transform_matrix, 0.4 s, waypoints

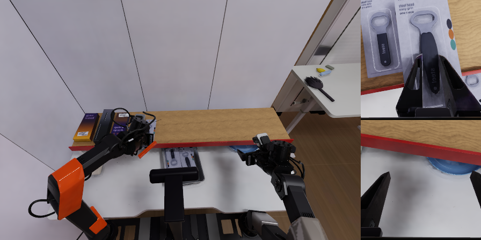R 245 -321 205, 81 12 -57, 15 -99 1, 92. L 337 129 215, 71 -14 -69, -19 -98 0, 19. Camera -106 -14 840, 64 -2 -77, -5 -100 -1
right matrix: 0.561 0.154 0.814 0.245 0.092 -0.988 0.124 -0.321 0.823 0.005 -0.568 0.205; gripper: 0.092
left matrix: 0.679 -0.187 0.710 0.337 -0.129 -0.982 -0.135 0.129 0.723 0.000 -0.691 0.215; gripper: 0.019

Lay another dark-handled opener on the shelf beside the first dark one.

right gripper: 0.093
left matrix: 0.684 -0.158 0.712 0.391 -0.110 -0.987 -0.114 0.119 0.721 -0.001 -0.693 0.191; gripper: 0.000
